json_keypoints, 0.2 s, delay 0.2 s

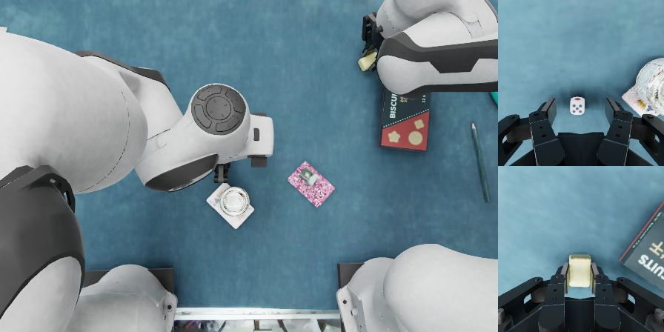R 489 -258 27, 0 1 -100, -91 -41 0, 24. L 287 66 27, 1 3 -100, -100 3 -1, 58. Camera 129 32 868, 16 -2 -99, -2 -100 2
{"right": {"points": [489.2, -258.9, 146.6, 508.9, -249.1, 26.6, 469.1, -267.2, 26.6]}, "left": {"points": [285.8, 62.4, 146.7, 247.8, 67.1, 26.5, 325.8, 65.1, 27.1]}}

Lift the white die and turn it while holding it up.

{"right": {"points": [488.9, -259.0, 146.6, 497.8, -254.1, 26.7, 479.6, -262.4, 26.6]}, "left": {"points": [287.7, 61.8, 146.5, 249.5, 66.2, 26.4, 327.1, 64.0, 26.8]}}
